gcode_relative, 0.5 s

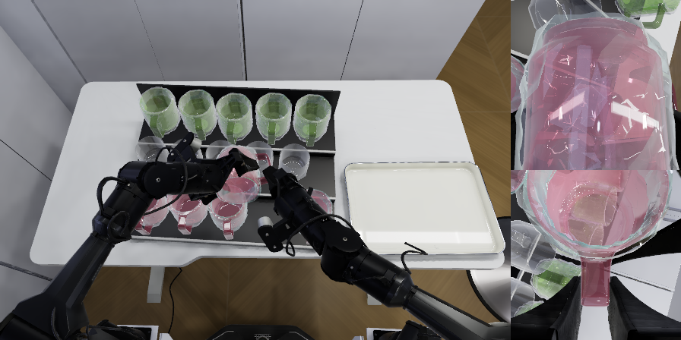R 300 -18 261, 80 49 -36, 22 32 92, 18. L 314 51 233, 38 -59 -71, 26 -67 69, 85. Camera -7 -7 881, 46 3 -89, 2 -100 -2

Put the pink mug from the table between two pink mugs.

T1 G91 G1 X1.0 Y2.0 Z-0.1 A0.5 B0.5 C-0.5 S0.0
T2 G91 G1 X-0.9 Y1.0 Z0.4 A0.0 B0.4 C0.1 S44.3
